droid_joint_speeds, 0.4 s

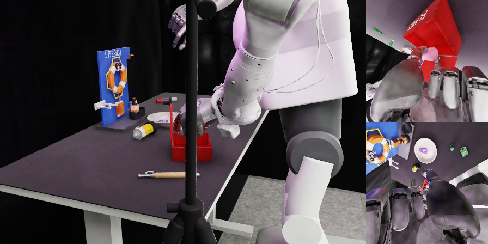R joints 142 -48 -52 113 -114 -17 19, 415 -80 298, 38 16 -91, -27 -92 -28, 30, tips -51 -75 196, -47 -113 195, -28 -78 95, -8 -81 90, 11 -88 80. L joints 74 -88 -45 124 -108 -53 -35, 258 263 66, 28 -43 -85, 87 50 3, 32, tips -50 79 190, -49 122 192, -28 84 91, -7 86 85, 10 93 75. Camera -27 1183 391, 30 -91 -28, -95 -31 0

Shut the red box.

[0.00, 0.00, 0.00, 0.00, 0.00, 0.00, 0.00, 0.66, 0.000, 0.000, 0.000, 0.000, 0.000, 0.000, 0.000, 0.000, 0.000, 0.000, 0.000, 0.000, 0.000, 0.000, 0.000, 0.00, 0.01, 0.00, -0.01, -0.01, -0.01, -0.01, 1.00, 0.000, 0.000, 0.000, 0.000, 0.000, 0.000, 0.000, 0.000, 0.000, 0.000, 0.000, 0.000, 0.000, 0.000, 0.000]
